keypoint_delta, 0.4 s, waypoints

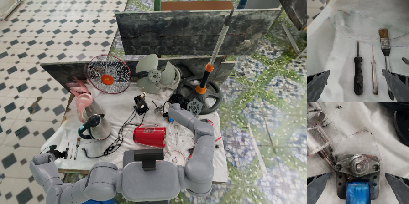R 124 1290 648, -3 95 31, 99 0 11, 77. L -699 1244 339, -8 85 52, 100 7 4, 78. Camera 1329, -2 85 52, 100 2 0

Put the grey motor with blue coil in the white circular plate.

R499509501504500499495500498 L501501500503500500494499499
